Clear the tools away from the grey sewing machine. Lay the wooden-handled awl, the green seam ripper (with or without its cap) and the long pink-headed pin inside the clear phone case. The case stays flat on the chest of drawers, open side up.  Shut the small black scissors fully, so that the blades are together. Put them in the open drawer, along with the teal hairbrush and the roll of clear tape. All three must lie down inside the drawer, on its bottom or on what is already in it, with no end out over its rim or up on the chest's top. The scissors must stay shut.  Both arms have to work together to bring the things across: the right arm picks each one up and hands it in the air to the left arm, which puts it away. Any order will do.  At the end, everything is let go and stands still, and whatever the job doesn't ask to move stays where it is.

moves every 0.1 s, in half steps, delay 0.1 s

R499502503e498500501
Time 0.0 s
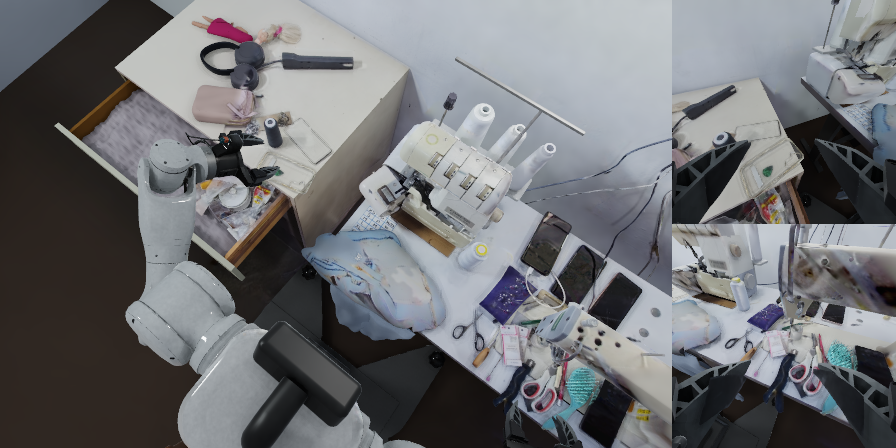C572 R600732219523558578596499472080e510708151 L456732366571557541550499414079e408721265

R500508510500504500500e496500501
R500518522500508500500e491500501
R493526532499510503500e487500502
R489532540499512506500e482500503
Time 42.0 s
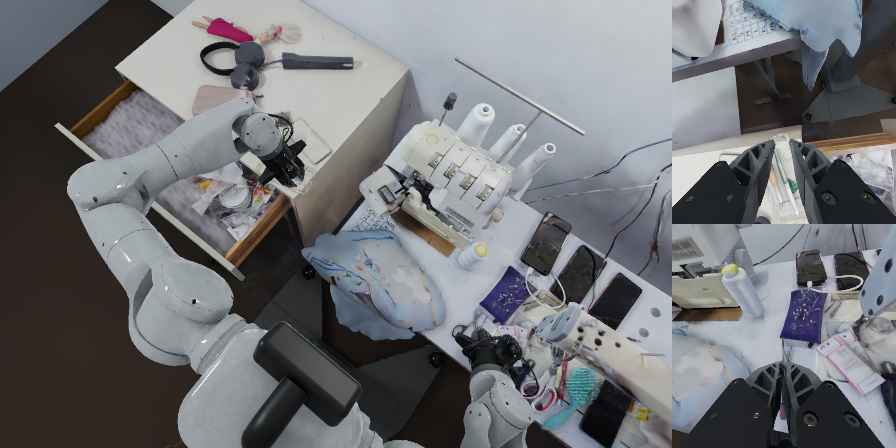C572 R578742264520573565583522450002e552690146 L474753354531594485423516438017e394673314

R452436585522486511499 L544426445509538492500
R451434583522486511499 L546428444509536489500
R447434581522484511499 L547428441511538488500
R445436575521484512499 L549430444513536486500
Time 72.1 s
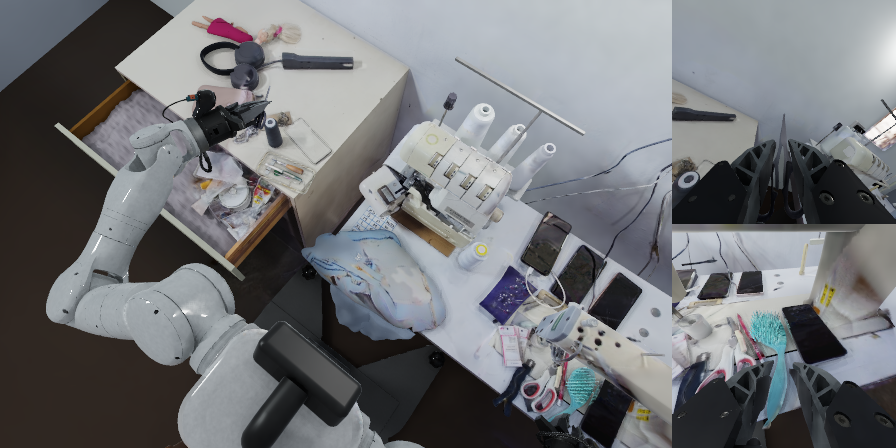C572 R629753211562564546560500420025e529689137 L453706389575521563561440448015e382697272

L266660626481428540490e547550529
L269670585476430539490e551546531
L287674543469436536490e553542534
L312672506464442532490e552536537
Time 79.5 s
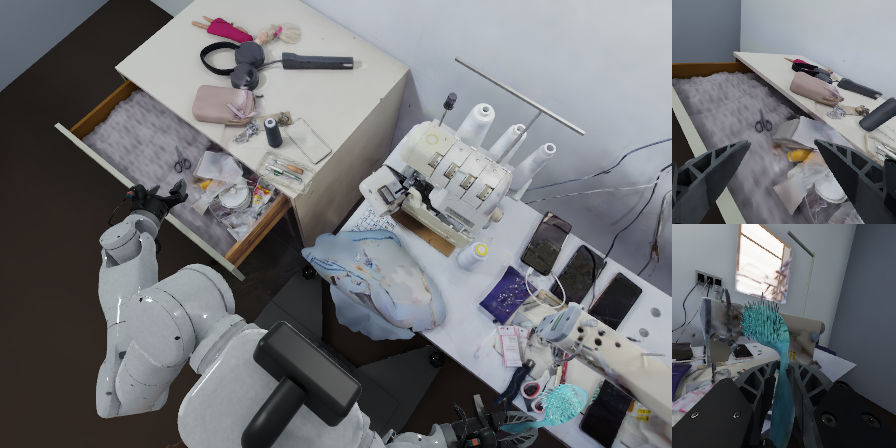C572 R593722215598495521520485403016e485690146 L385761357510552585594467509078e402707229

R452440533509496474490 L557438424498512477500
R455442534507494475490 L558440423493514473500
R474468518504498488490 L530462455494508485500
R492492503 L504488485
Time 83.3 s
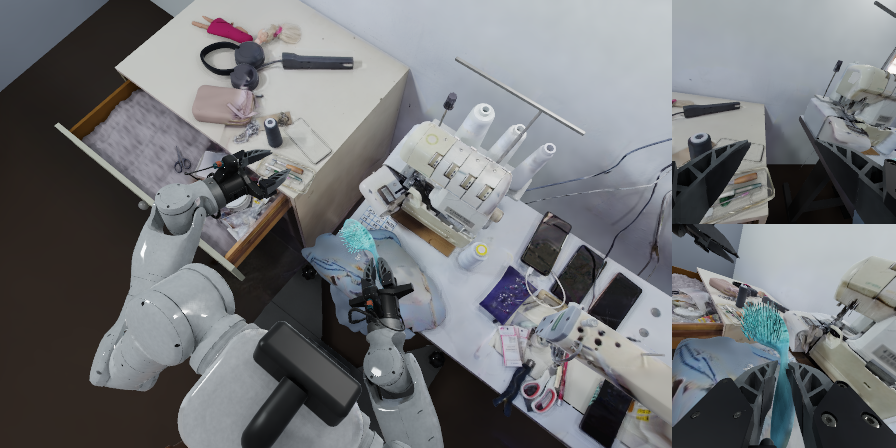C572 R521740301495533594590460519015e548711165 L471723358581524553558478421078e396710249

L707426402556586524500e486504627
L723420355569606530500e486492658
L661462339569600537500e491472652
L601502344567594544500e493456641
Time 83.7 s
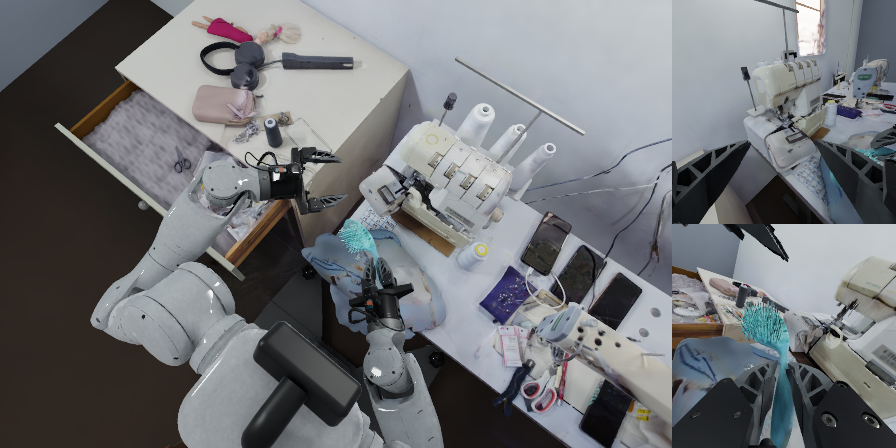C572 R521740301495533594590460519015e548711165 L508713334595532505497524403078e393708273

L549534367565584548500e496446624
L504552400561570545500e496438603
L475558432552558544500e495438581
L461554461542544539500e497444563
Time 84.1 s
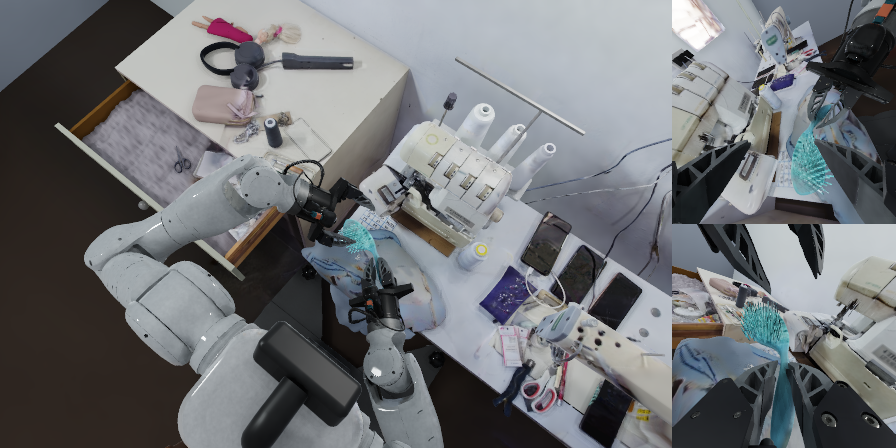C572 R521740301495533594590460519015e548711165 L511723312573565481440549436078e391698294

L463538482532532529500e496454544
L475522493520518518500e498472526
L489508498507508507500e501488512
hold
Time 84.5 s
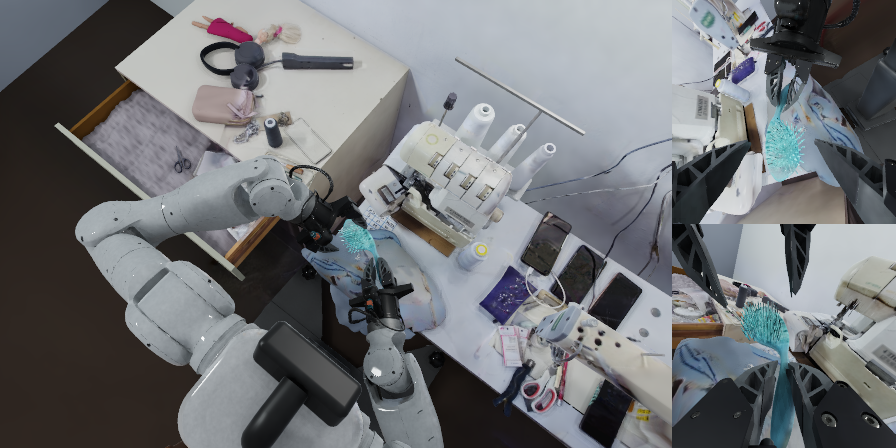C572 R521740301495533594590460519015e548711165 L506728310561577482425548454078e391691301

hold
hold
hold
L509518503
L516532506
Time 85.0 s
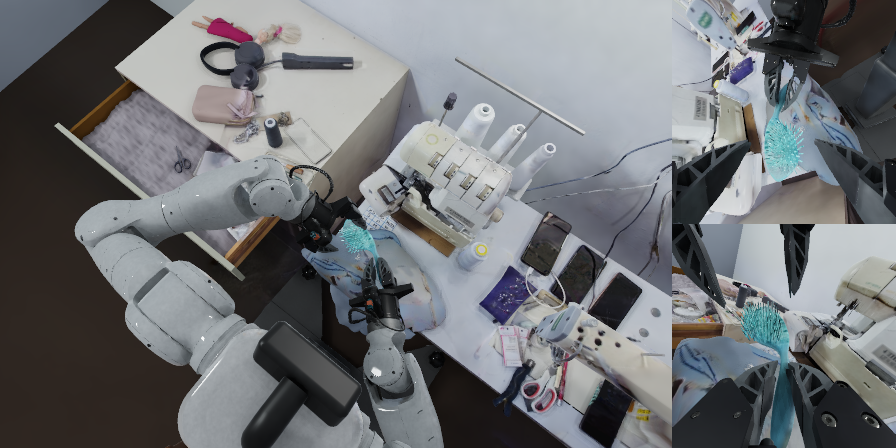C572 R521740301495533594590460519015e548711165 L506729311560578482425548454078e391692302

L519532504
L511518502
L510514500
L509516503
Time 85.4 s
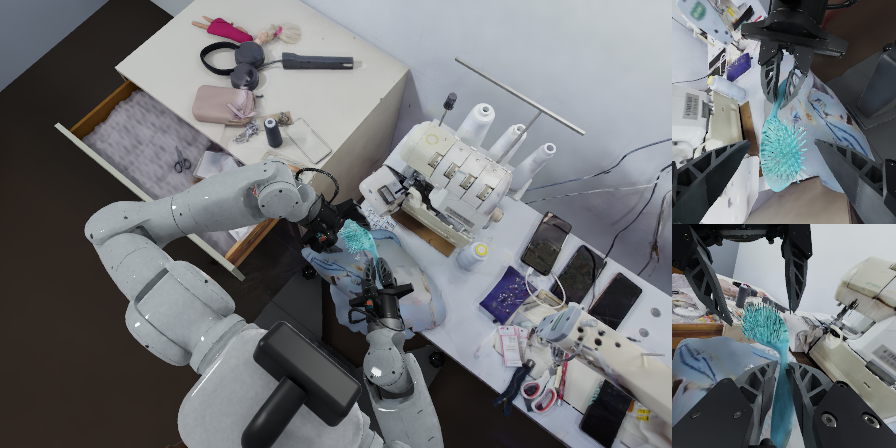C572 R521740301495533594590460519015e548711165 L509734311560578482425547454078e394694302

L510516500
L508512502
L508510502
L507508503
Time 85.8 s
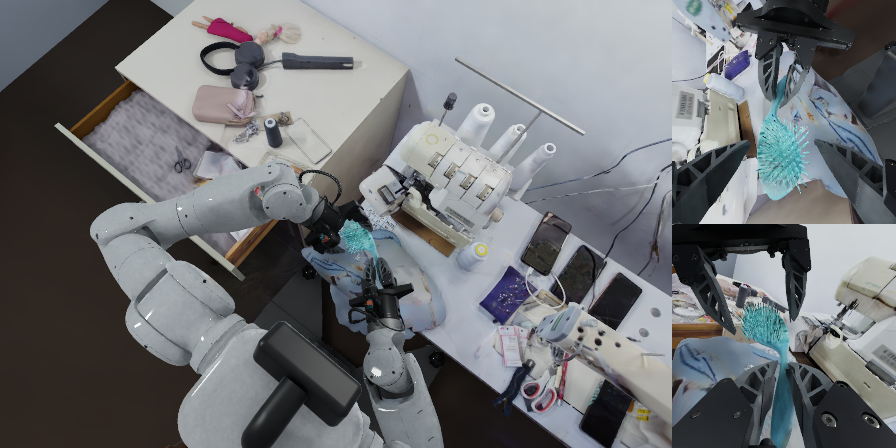C572 R521740301495533594590460519015e548711165 L510737311560578481425547454078e395696302

L506508501
L506508501
L506508501
L506504501
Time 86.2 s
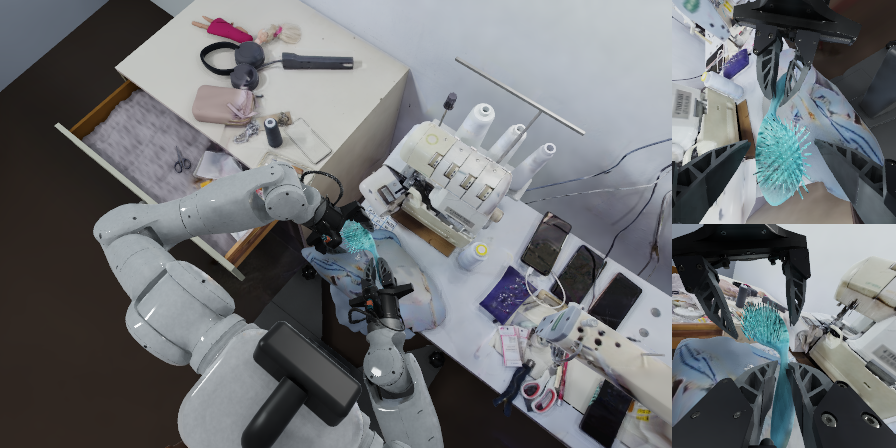C572 R521740301495533594590460519015e548711165 L511738312560578481425547454078e396697302

L503502501
hold
hold
L501500502500500500460
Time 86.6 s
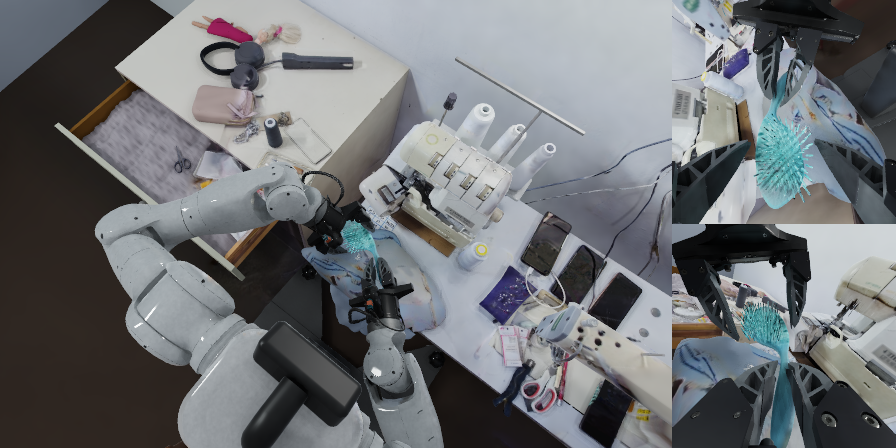C572 R521740301495533594590460519015e548711165 L511738312560578481425547454078e396697302

L501500502500500500460
L502500499500500500460
L502500499500500500460
L500500500500500500460
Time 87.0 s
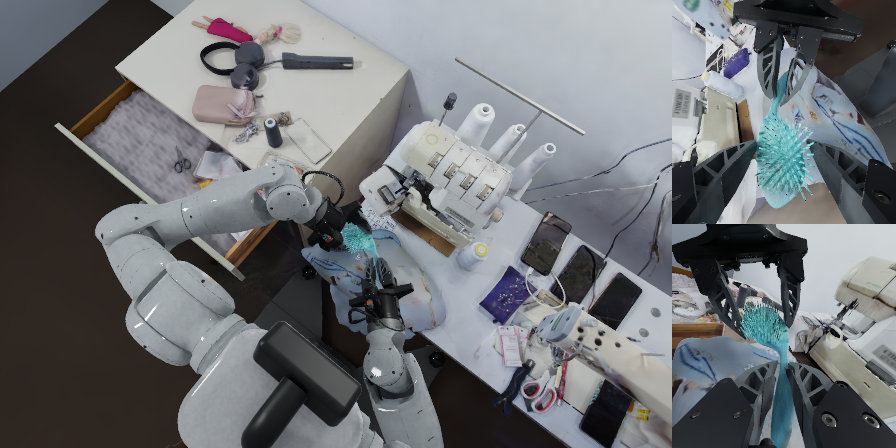C572 R521740301495533594590460519015e548711165 L511739312560578482425547454059e396697302

L500500500500500500460
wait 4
R501498502502500499536
R501498502502500499536
R500500500500500500528
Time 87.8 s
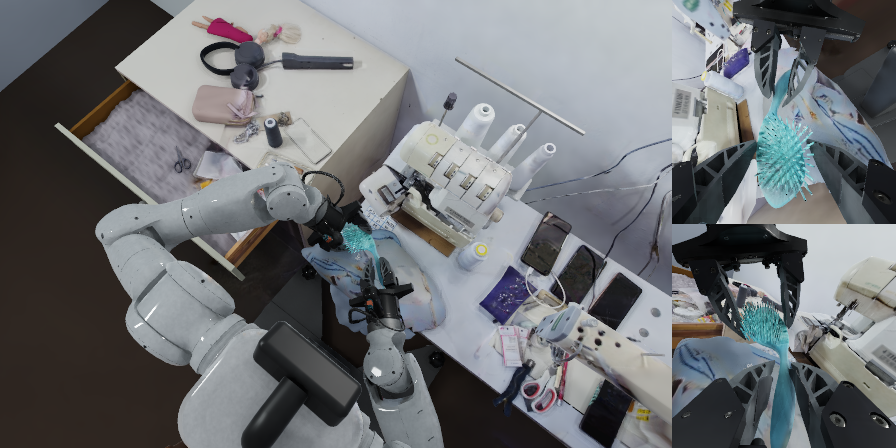C572 R521739301495533594589460519042e548711165 L511739312560578482425547454059e396697302

R500502500500500500508
hold
hold
hold
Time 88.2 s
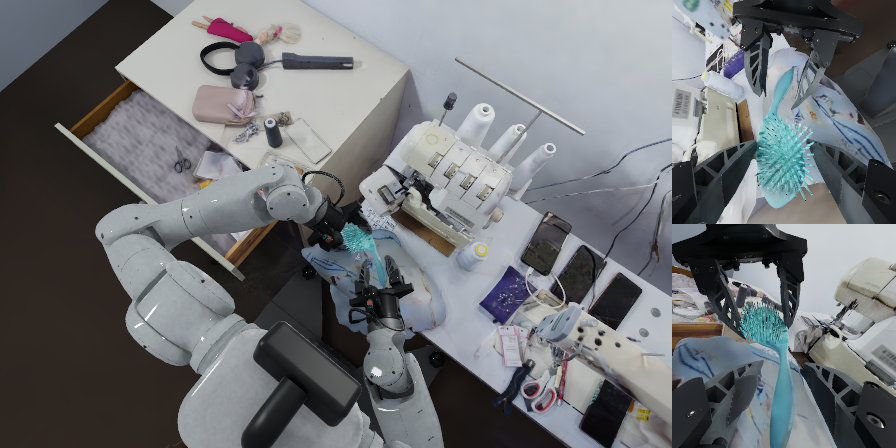C572 R521740301495533594589460519049e548711164 L511739312560578482425547454059e396697302

R497492492
R495484486
R492472474499500503500
R492464467499502506500
R503470469501496516500
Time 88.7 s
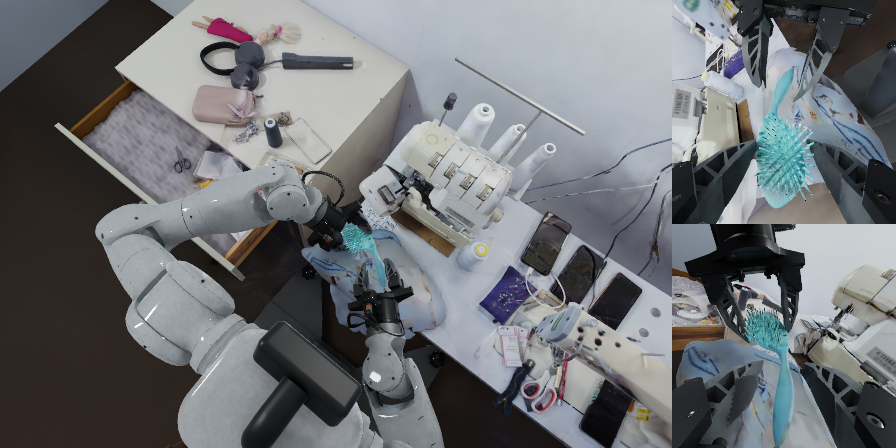C572 R520736297495533594590461519049e549709162 L511739312560578482425547454059e396697302

R512478475504490527500
R526480470507486527500
R525474463508484526500
R525476456507482524500
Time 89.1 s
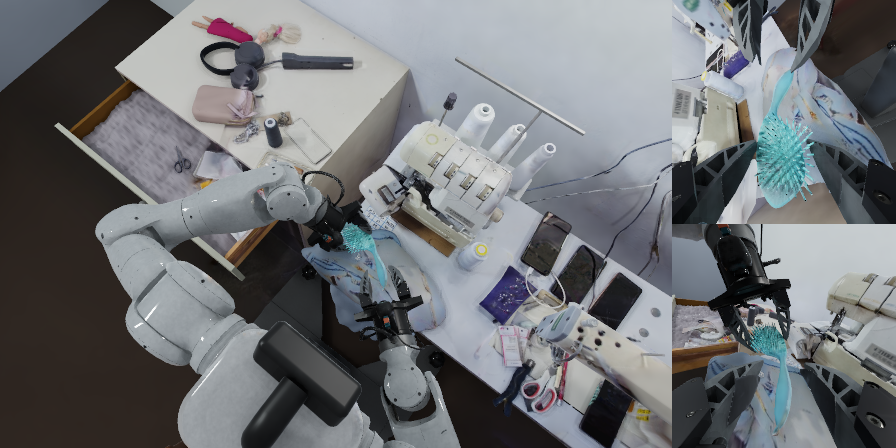C572 R522729291479525595594480526049e556697155 L511739312560578482425547454059e396697302

R523476452509480523500
R525476451511480519500
R526478450513478518500
R517492469507486510500
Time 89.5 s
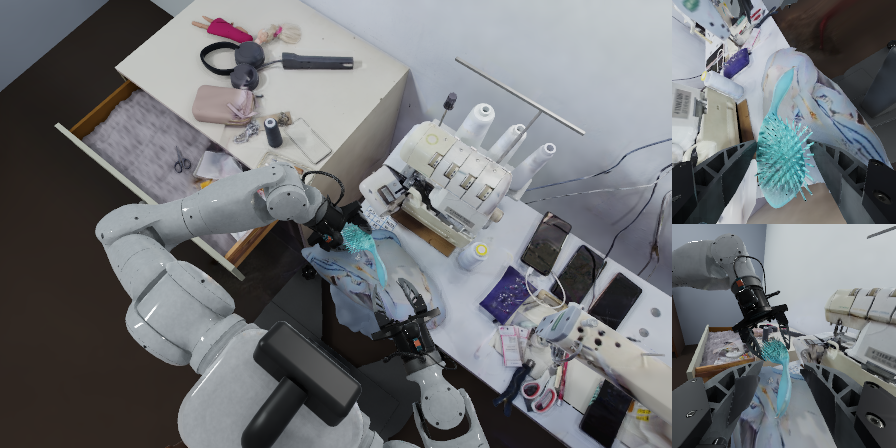C572 R525722281461510592592494540049e564684151 L511739312560578482425547454059e396697302

R512506489
hold
hold
R509508499497502499500e499498498
R541532496493506500500e499498498
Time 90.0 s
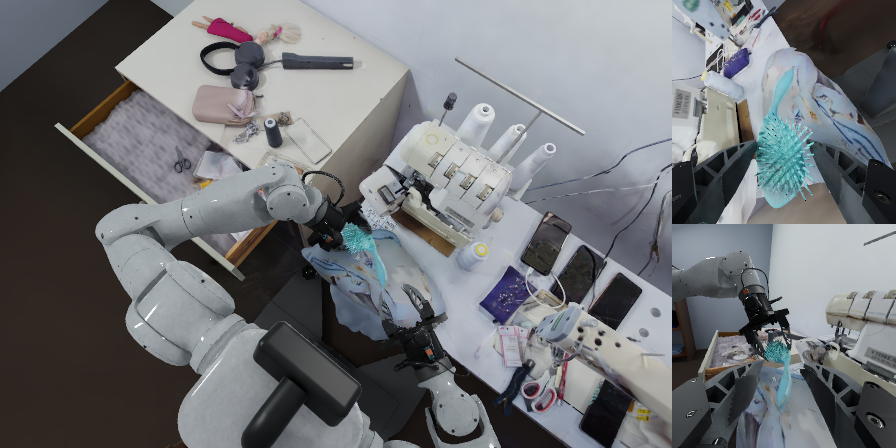C572 R527723280460510591591494541049e566680151 L511739312560578482425547454059e396697302

R585564490487510499500e498498497
R632586479483516500500e497498495
R669592466481524501500e493498493
R698590448481530501500e492498491
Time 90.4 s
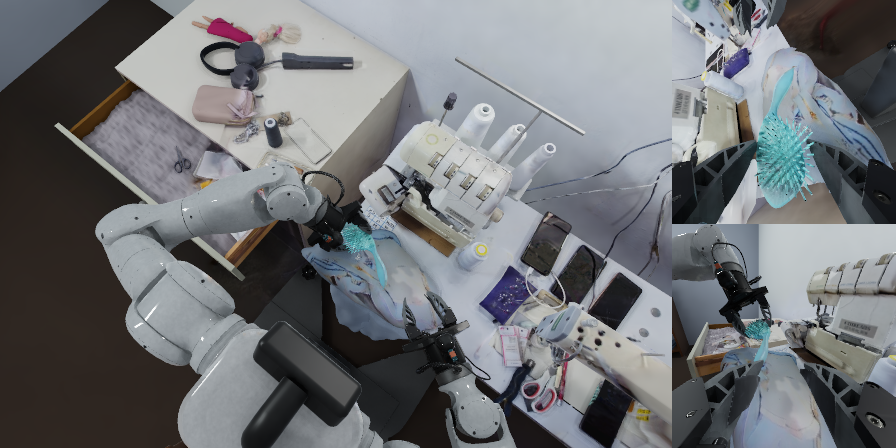C572 R550737276469520593595499532049e565679151 L511739312560578482425547454059e396697302

R714578429483534500500e492498491
R720560413487536499500e492498491
R709540401492538498500e492498491
R690522395493536497500e493496493
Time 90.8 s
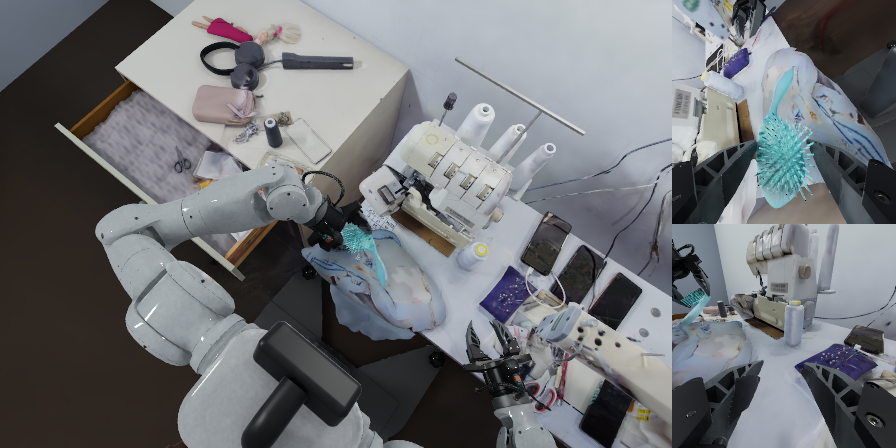C572 R593749260492528596600501508049e564679149 L511739312560578482425547454059e396697302

R656508399496530498500e493496493
R617500416498524497500e494498495
R570498447501516497500e495500496
R527498476500506500500e499500498
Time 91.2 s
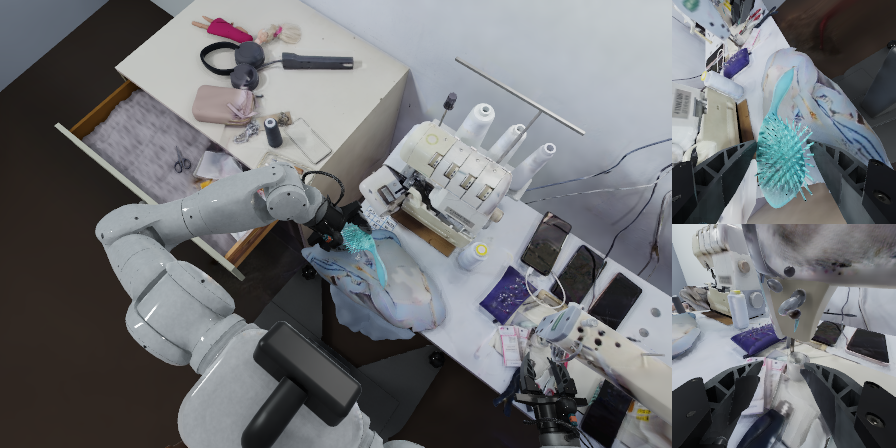C572 R617749244508529595600500491049e563678148 L511739312560578482425547454059e396697302

R505502494
hold
hold
hold
